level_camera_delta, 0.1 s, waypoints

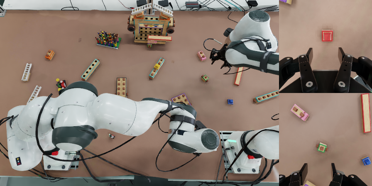R 432 839 456, 1 100 0, 86 -1 -51, 51. L 242 953 32, 0 100 -1, 67 -1 -74, 56. Camera 1044, -1 95 33, 100 1 0

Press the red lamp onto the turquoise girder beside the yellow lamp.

R500500500500501500499 L517530506501500500501
